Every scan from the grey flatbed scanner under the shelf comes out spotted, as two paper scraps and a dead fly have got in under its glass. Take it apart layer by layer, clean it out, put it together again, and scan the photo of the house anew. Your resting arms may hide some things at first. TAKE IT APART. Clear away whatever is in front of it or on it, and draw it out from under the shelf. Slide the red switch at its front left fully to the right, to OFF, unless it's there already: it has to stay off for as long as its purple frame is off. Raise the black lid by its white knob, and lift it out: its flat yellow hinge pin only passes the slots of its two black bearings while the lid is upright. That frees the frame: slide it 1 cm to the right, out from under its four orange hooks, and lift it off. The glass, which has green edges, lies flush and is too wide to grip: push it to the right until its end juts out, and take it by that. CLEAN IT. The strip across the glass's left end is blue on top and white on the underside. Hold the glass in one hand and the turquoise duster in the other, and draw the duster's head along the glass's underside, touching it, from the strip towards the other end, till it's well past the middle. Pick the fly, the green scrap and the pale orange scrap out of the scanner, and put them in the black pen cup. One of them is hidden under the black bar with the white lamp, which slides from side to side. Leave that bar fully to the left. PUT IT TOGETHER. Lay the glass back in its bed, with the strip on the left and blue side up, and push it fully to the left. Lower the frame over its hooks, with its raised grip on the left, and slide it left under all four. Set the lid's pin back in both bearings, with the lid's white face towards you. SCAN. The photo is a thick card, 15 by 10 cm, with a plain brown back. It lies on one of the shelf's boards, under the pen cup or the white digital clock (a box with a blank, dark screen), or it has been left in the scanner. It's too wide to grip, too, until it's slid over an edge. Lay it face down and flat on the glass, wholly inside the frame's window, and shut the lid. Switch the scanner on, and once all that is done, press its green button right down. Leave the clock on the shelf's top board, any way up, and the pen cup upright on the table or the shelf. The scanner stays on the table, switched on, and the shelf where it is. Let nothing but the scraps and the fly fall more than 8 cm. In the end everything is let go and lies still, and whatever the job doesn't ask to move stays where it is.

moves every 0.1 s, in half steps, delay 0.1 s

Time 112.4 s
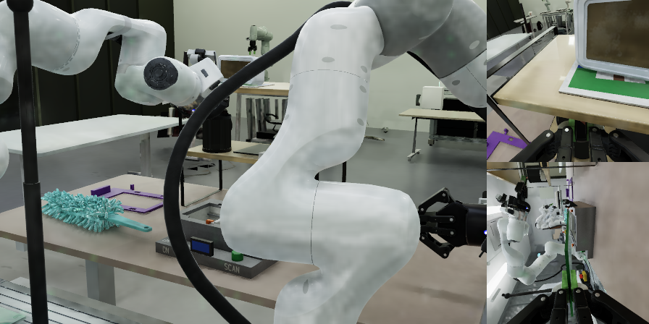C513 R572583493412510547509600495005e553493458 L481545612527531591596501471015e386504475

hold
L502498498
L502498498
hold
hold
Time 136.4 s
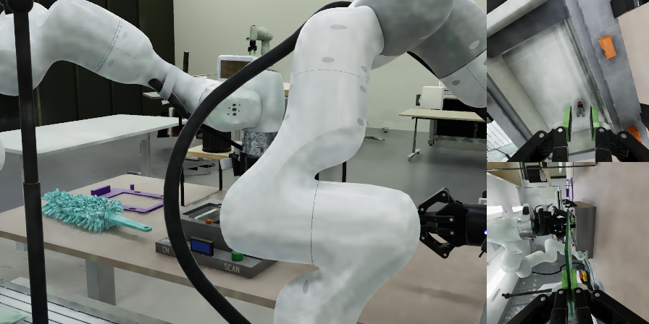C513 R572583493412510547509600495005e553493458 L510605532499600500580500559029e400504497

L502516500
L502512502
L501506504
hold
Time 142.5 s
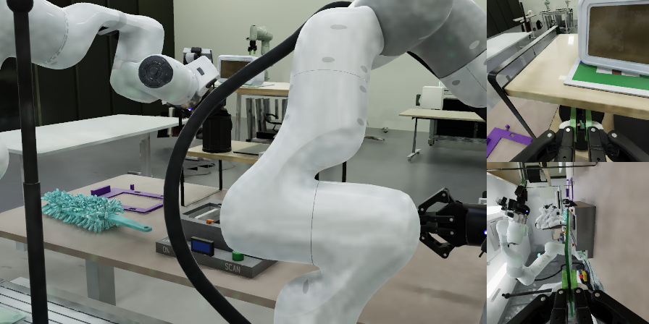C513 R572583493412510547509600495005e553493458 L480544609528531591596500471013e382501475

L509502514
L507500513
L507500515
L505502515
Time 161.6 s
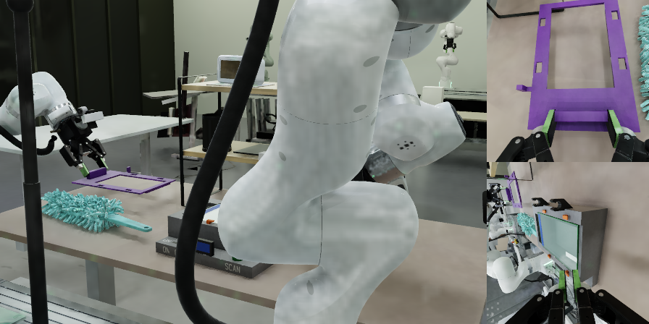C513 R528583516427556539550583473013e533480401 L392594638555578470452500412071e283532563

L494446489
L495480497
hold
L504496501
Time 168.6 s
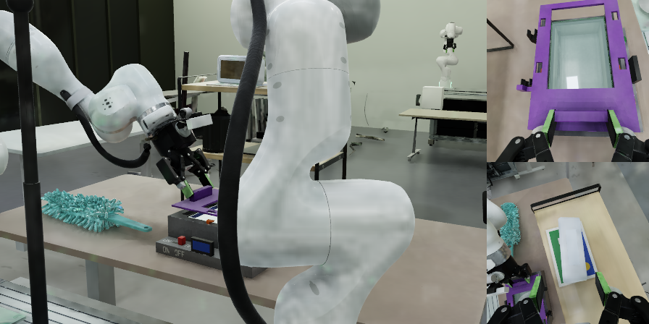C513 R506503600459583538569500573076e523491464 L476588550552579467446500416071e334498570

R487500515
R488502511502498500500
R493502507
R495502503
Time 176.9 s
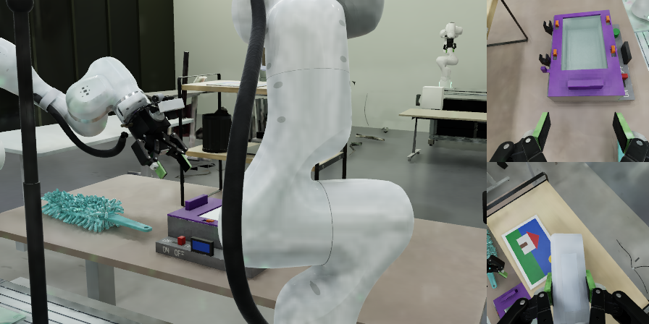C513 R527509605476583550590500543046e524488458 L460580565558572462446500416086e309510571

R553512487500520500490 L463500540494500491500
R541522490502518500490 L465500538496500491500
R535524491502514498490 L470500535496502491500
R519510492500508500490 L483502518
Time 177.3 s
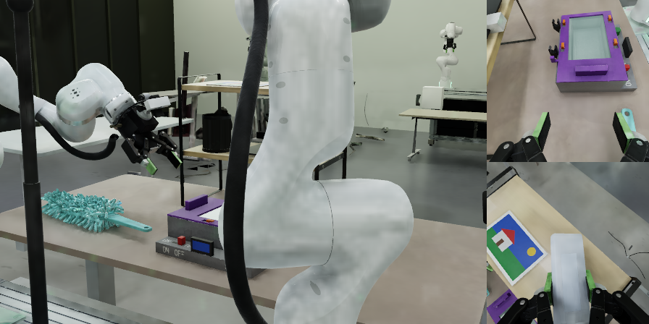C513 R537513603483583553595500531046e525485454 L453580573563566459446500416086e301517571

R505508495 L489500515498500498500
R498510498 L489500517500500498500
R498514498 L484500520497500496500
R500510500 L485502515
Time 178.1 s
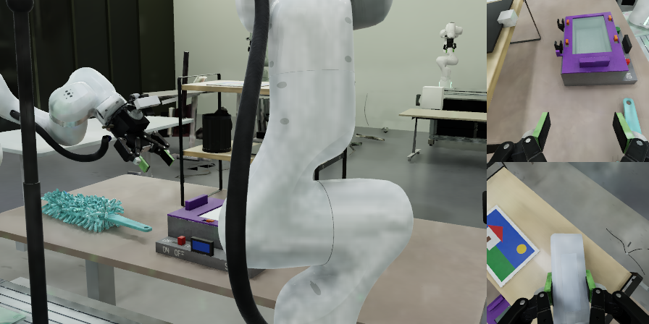C513 R538517602484584552596500529046e525485453 L449580579566563458446500416086e295523571

L492500510
L496500503
hold
hold
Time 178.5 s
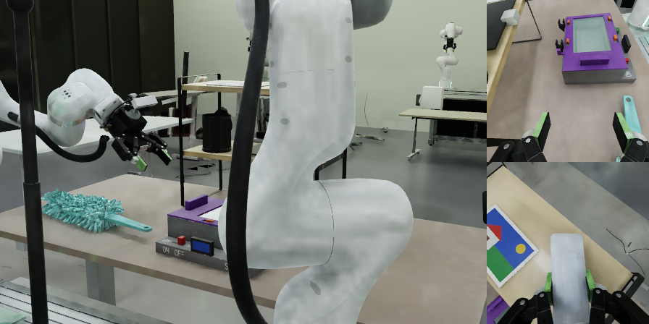C513 R538518602483583553596501530046e525484452 L448580580566562457445500416086e294524571

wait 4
R500500500502500500516
R500500500500500500516
R500500500500500500516
R500500500500500500510
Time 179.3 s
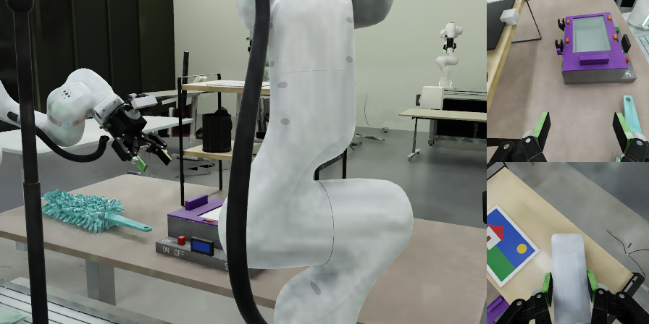C513 R538517602483583553595500530061e525484451 L448580580566562457446500416086e294524570

R506472480
R510440459500500498500
R491438445505494485500
R466466452511492471500
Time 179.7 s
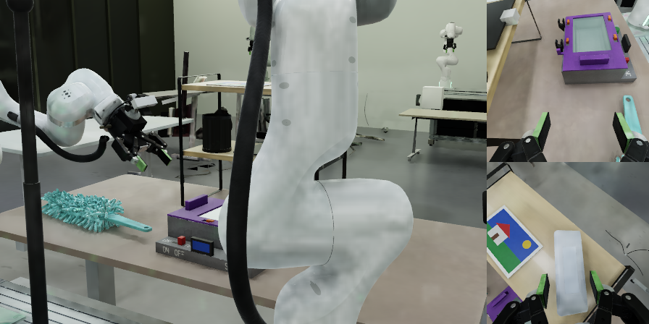C513 R539507595485583554595496532062e526482445 L448580580566562457446500416086e294524570

R445506470516492466500
R451514477518492466500
R458510476516492468500
R452510477516492468500
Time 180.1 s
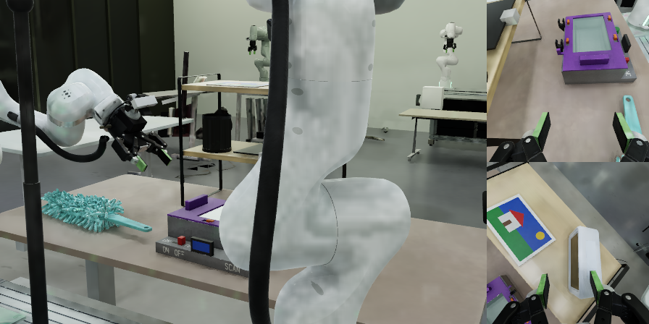C513 R528508590501578563588470536062e526479432 L448580580566562457446500416086e294524570

R451510477516490468500
R455512479518490468500
R454510477518492468500
R452508477518492468500
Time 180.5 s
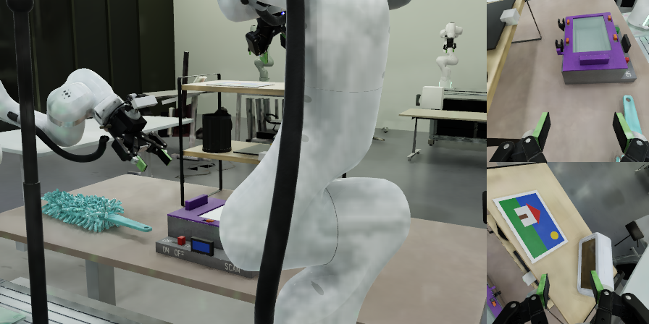C513 R517510586513568572575446538062e526478424 L448580580566562457446500416086e294524570

R453510479516492468500
R458510482516492468500
R459514488518492468500
R459518490518490468500
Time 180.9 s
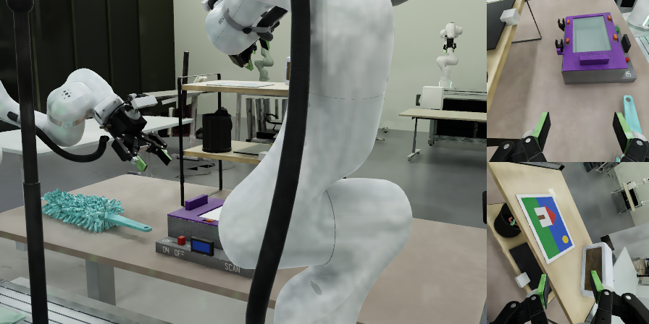C513 R507512582522555581557425535062e525477419 L448580580566562457446500416086e294524570

R462526495518490468500
R465526499518492468500
R467532507518492468500
R466536513516490470500
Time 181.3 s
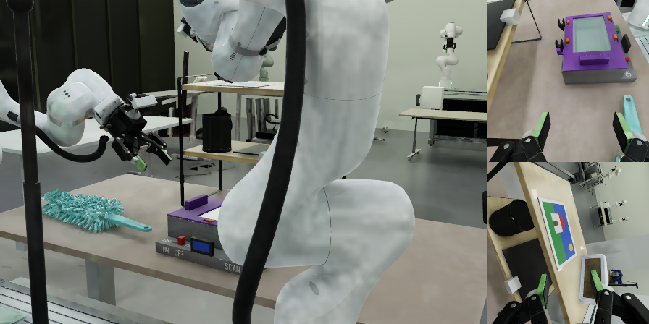C513 R499518582527539588534411529062e522477420 L448580580566562457446500416086e294524570

R469538517516490470500
R473534516517492472500
R482522510513494481500
R491518514508496488500
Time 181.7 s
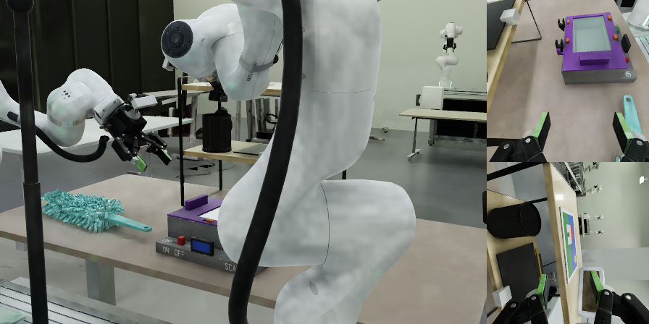C513 R493526585527525593515403521062e520478424 L448580580566562457446500416086e294524570

R500512518504498491500
R496518521505498493500
R495514517505498495500
R496508511505498495500
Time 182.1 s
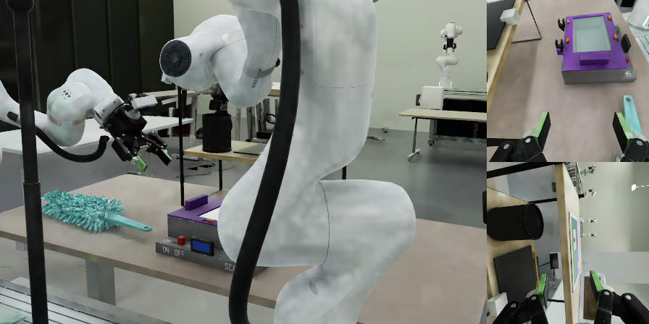C513 R493529588527521594509402519062e519478428 L448580580566562457446500416086e294524570

R496508511
R496510511501498496500
R497508513503498495500
R498508511503498495500
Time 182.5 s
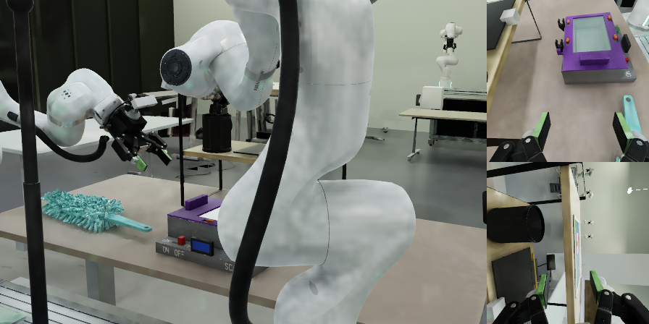C513 R492531590527519594506402518062e518478431 L448580580566562457446500416086e294524570

R497504507
hold
hold
hold
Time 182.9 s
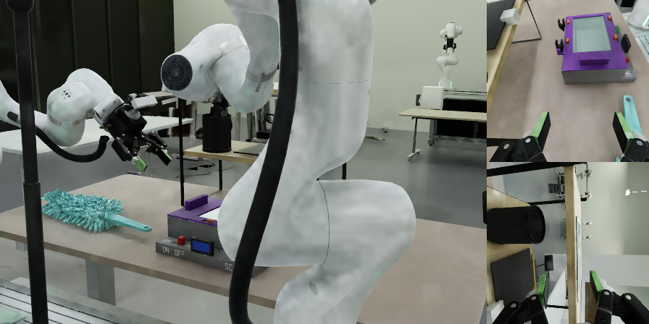C513 R492531591527518595505402517062e518479432 L448580580566562457446500416086e294524570

hold
R506502519500500500478
R512504540500500500478
R515504556500500500481
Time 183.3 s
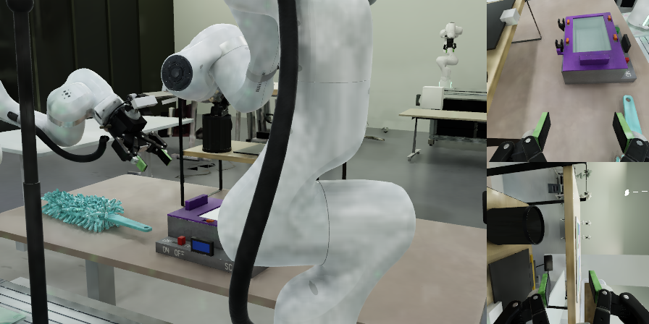C513 R493531594527517595505401517049e518479435 L448580580566562457446500416086e294524570

R512502557500498500491
R511498553
R515500552
R509508533
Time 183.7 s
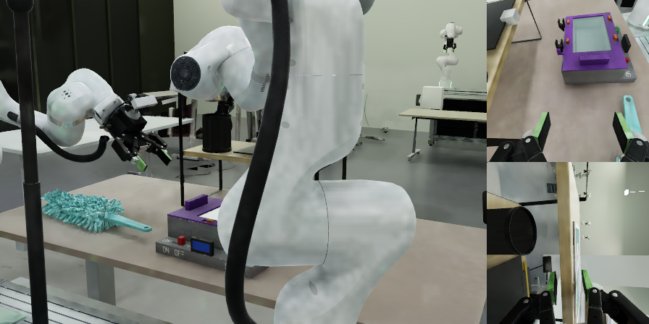C513 R496532605527517595505401516040e518481443 L448580580566562457446500416086e294524570

R500512510
R497514496
R502512498
R502510498
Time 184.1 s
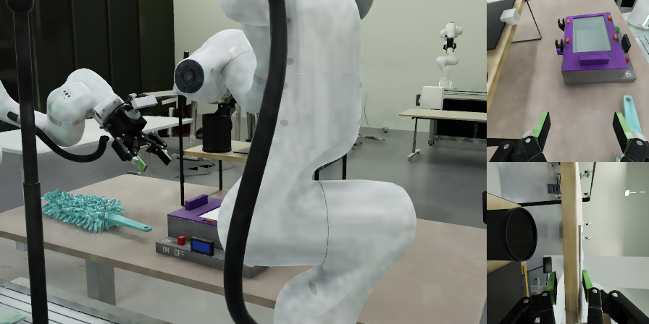C513 R496534607526517595504401516040e518482446 L448580580566562457446500416086e294524570

R502510498
R496510491
R492508481
R487510474
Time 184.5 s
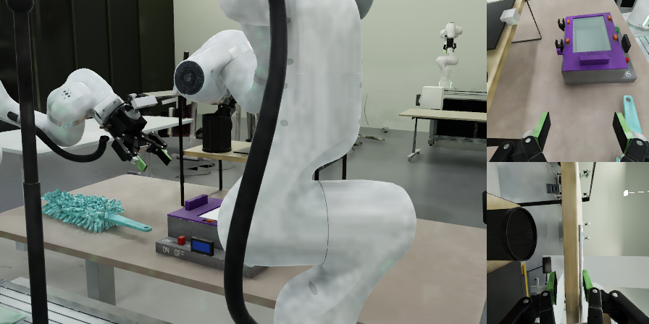C513 R496534606526516595504401516040e518482445 L448580580566562457446500416086e294524570

R488510472
R489510474
R489510474
R489510474
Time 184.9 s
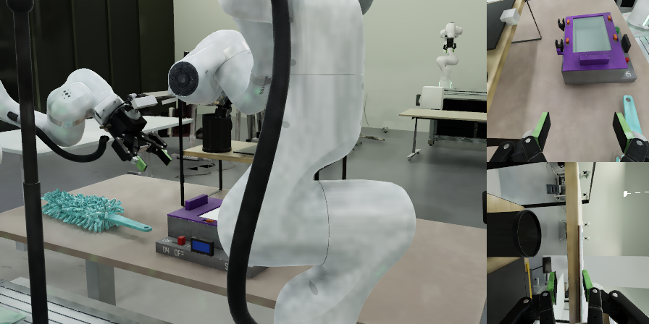C513 R493534601526516595504401516040e518481442 L448580580566562457446500416086e294524570

R489510476
R489510476
R489510474
R494510483
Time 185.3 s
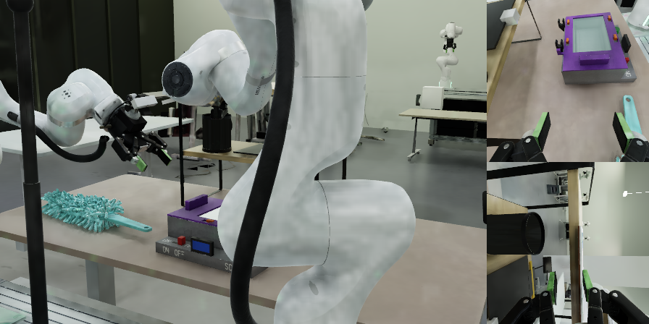C513 R491534597526516595504401516040e517480439 L448580580566562457446500416086e294524570

R498510492
R502500498
R502492498
R499480496504500499500
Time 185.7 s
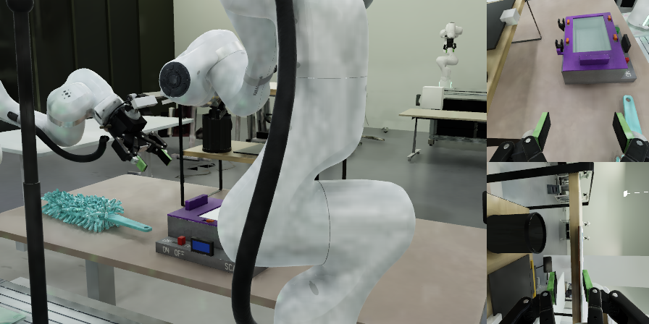C513 R490533596527517595504401516040e517480437 L448580580566562457446500416086e294524570

R499470494510500498500
R499484494508500498500
R499498496
hold
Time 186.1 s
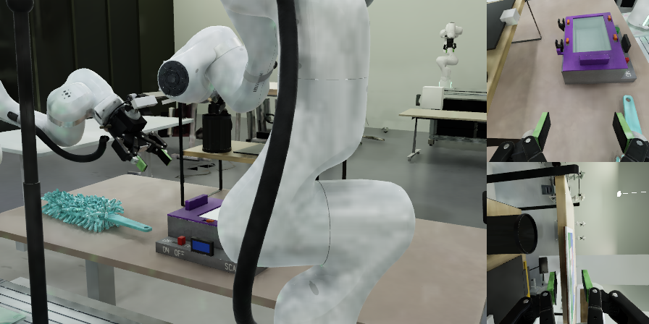C513 R490530595527512596504401512040e517479436 L448580580566562457446500416086e294524570

hold
hold
hold
R500500500500500500460
R500500498500500500460
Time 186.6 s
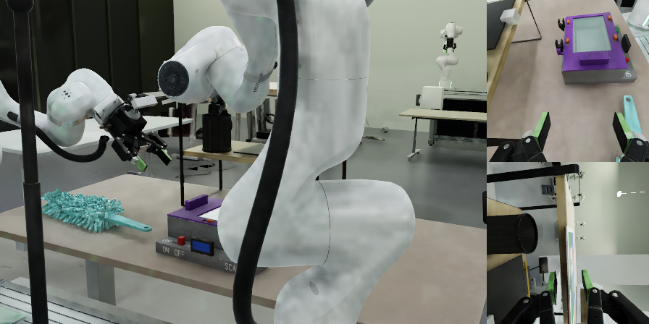C513 R490529595527512596504401512036e517479436 L448580580566562457446500416086e294524570

R500500498500500500463
R500500498500500500473
R500500500500500500483
R500502500500500500492
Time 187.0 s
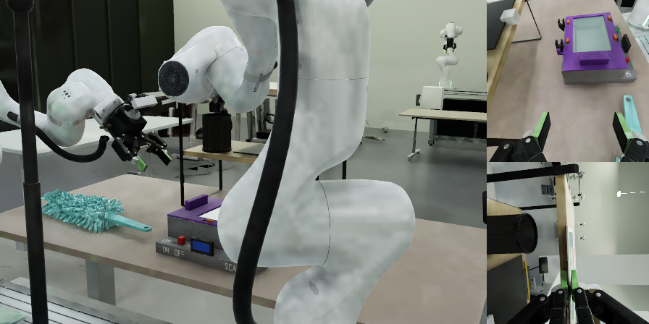C513 R490528595527511596504401510005e517479436 L448580580566562457446500416086e294524570

R500512498498500500495
R500512500498500500495
R500512500498500498495
R500512500
R500512500
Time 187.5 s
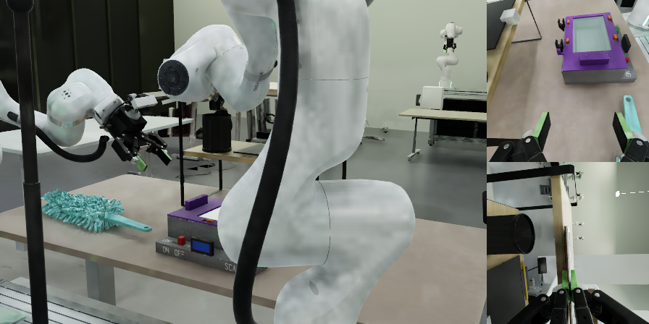C513 R490528595527511596503401510005e518479435 L448580580566562457446500416086e294524570

R500512500
R500512500
R491496484
R481480467
R468480443
R468484435
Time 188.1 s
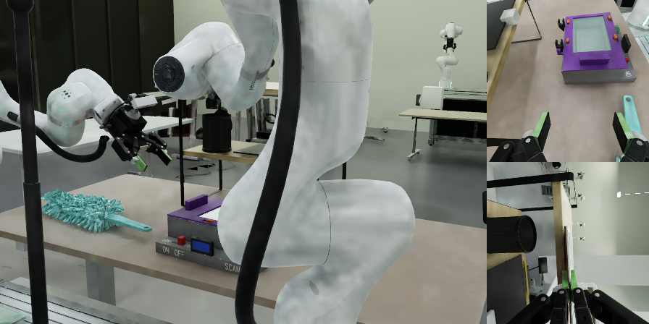C513 R486525589526512596503401512005e518478431 L448580580566562457446500416086e294524570

R474496440
R482496463
R486492472
R486494472
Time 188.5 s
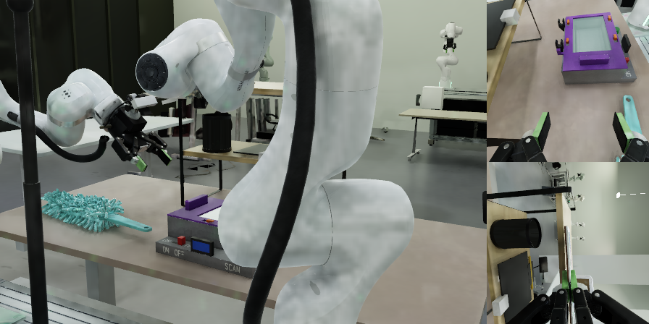C513 R481525580526512596503401512005e518478423 L448580580566562457446500416086e294524570

R485494466
R488494472
R493496483
R493494487
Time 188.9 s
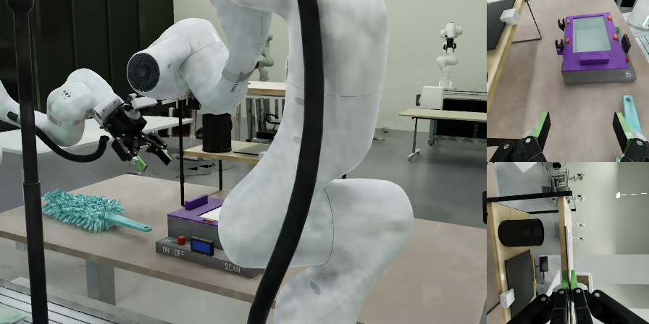C513 R478525574526512596503401512005e518477419 L448580580566562457446500416086e294524570

R495494487
R495494485
R493494485
R493494487
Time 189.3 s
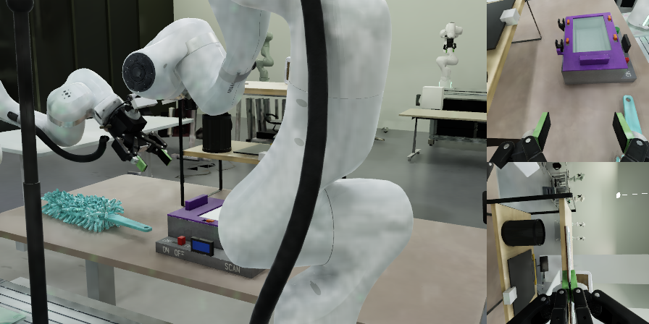C513 R477525572526512596503401512005e519477417 L448580580566562457446500416086e294524570

R496494493
R500496498
R502496500
R502496500
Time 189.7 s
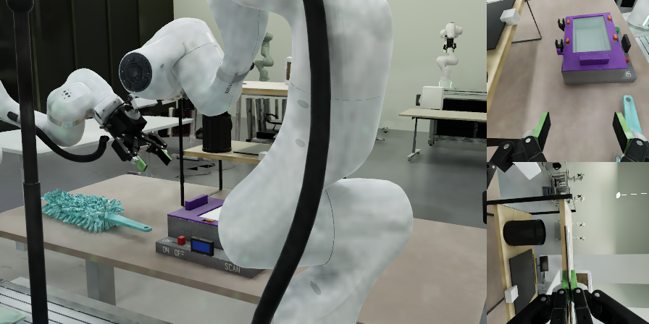C513 R477525571527512596503401512005e519477416 L448580580566562457446500416086e294524570

R500494500
R500494500
R500496500
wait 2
R504504491491500487495
R511510482484500473495
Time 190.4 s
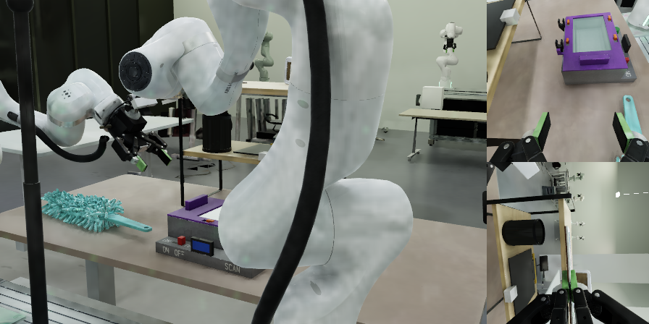C513 R477525570527513595499401514005e519478415 L448580580566562457446500416086e294524570

R513512475481500467495
R512512477481498467495
R512514479481500467495
R512512479481500467495
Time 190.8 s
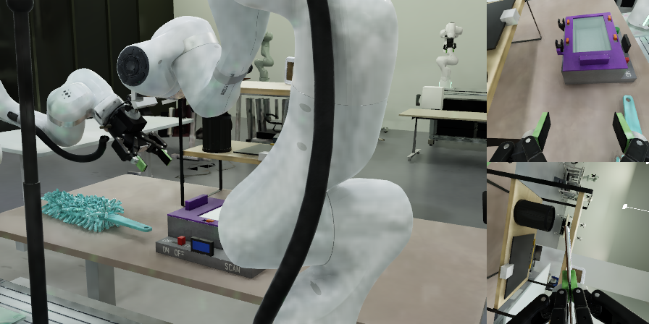C513 R480527566531519593474407527005e520478412 L448580580566562457446500416086e294524570

R512512477481500467495
R512512477481500467495
R514514479481500467495
R512514479481500467495
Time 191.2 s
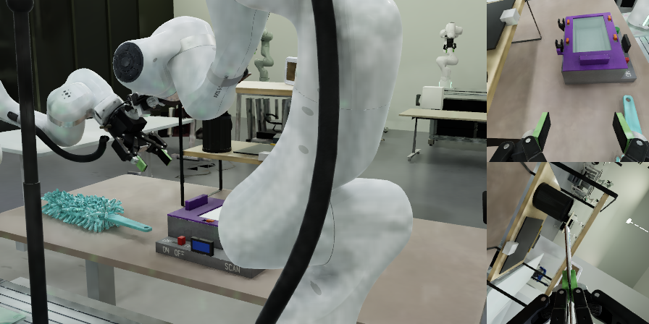C513 R482530561536523590452422539005e520478409 L448580580566562457446500416086e294524570

R512512479481498467495
R512514477481498467495
R514518477481498467495
R512518477479498467495
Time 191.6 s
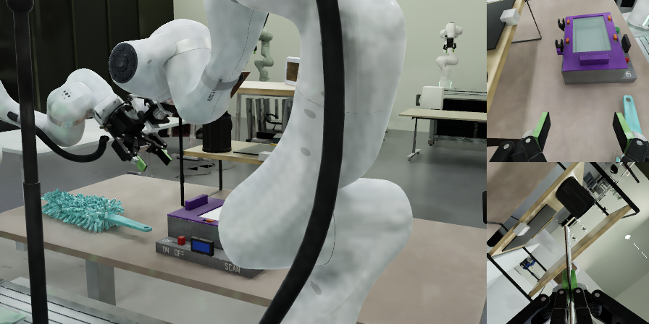C513 R485533557541526587434443548005e520478407 L448580580566562457446500416086e294524570

R512516477480496469495
R512516479478496470495
R514520477478496470495
R512520477478496470495
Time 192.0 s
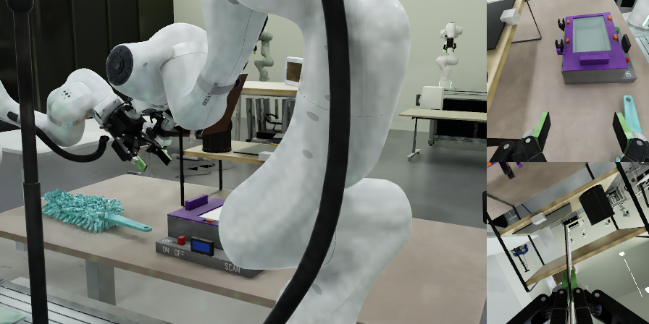C513 R487538552545531584421469553005e521478405 L448580580566562457446500416086e294524570

R512520477478496470495
R514520479478496470495
R512522479476496472495
R512524479476494472495
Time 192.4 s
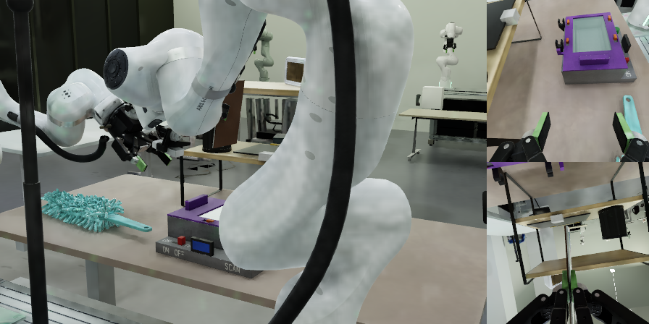C513 R490542548549534580416497553005e521479404 L448580580566562457446500416086e294524570

R510522480476494472495
R510524480476494472495
R511524482474494473495
R509526482474492473495
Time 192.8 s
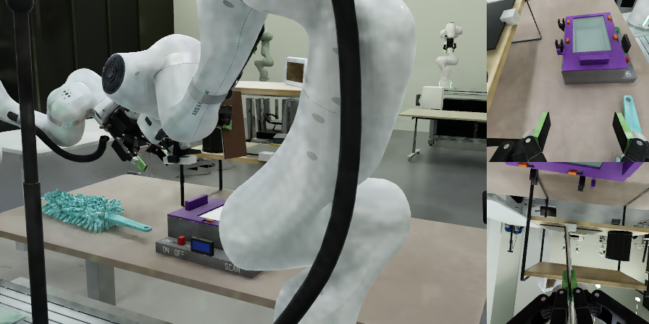C513 R492547544553538576415525547005e522479404 L448580580566562457446500416086e294524570

R509526484474492473495
R507526486474492475495
R508526488474492475495
R506528489474490475495
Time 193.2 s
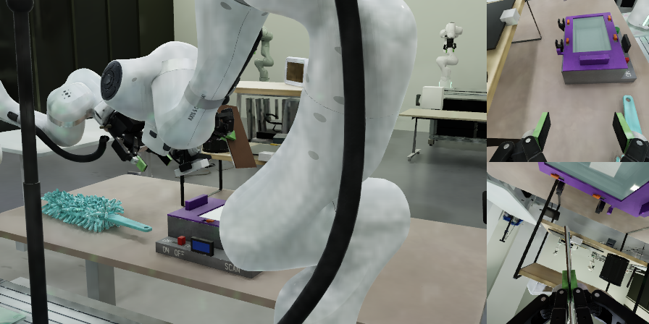C513 R494553540557541572421550534005e522478405 L448580580566562457446500416086e294524570

R506530489472490475495
R506528491473490477495
R505526493473490477495
R505528493473488477495
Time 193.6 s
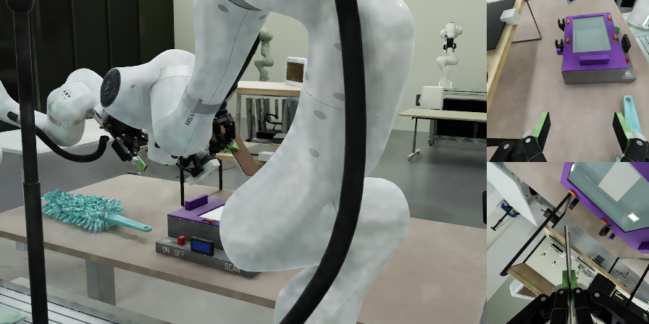C513 R496559538559544568430570515005e521478407 L448580580566562457446500416086e294524570

R505530493471488477495
R505530493471488477495
R503530493473490477495
R501530494473490477495
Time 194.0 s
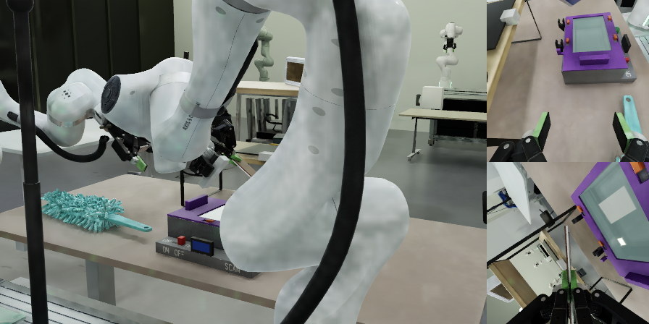C513 R497566536561548563443582493005e521478410 L448580580566562457446500416086e294524570

R503528495471488477495
R503528495471488479495
R505528495473488479495
R503528495473490479495
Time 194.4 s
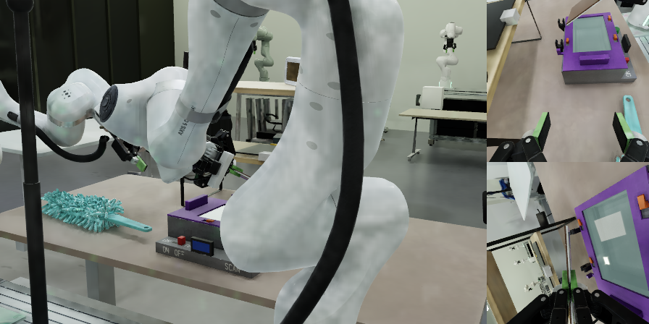C513 R498572534564550558460587470005e519478415 L448580580566562457446500416086e294524570

R502516498485494487495
R498512500493498493495
R500514500493496495495
R500518502493496495495
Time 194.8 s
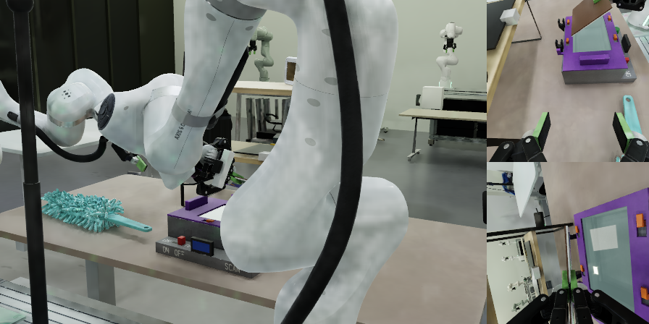C513 R498576533566550556468586460005e518477418 L448580580566562457446500416086e294524570

R500516502495496495495
R500514502495498495495
R500516502495498495495
R498512502495498495495
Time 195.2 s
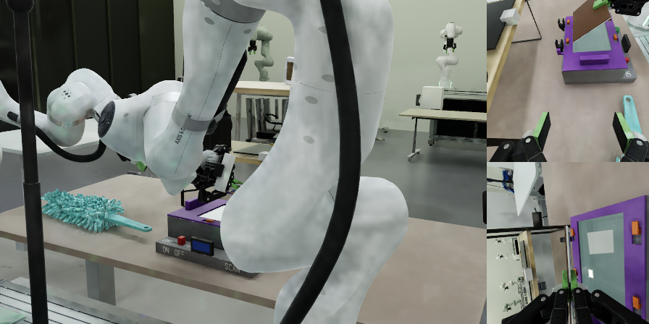C513 R498579533567551554471585456005e517478420 L448580580566562457446500416086e294524570

R498506502
R499500504
R499498504
hold
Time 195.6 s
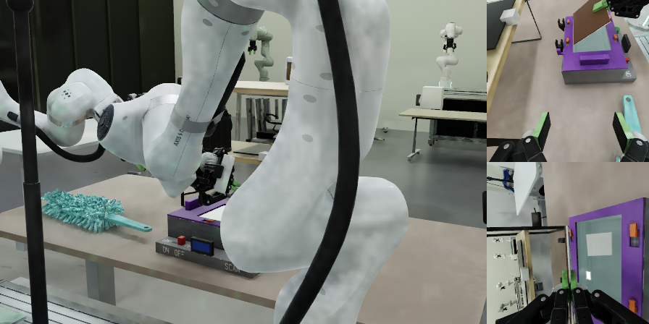C513 R498580533567551554473585455005e516478421 L448580580566562457446500416086e294524570

hold
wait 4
R502508500
R506514499498502502495
R505518497498504502495
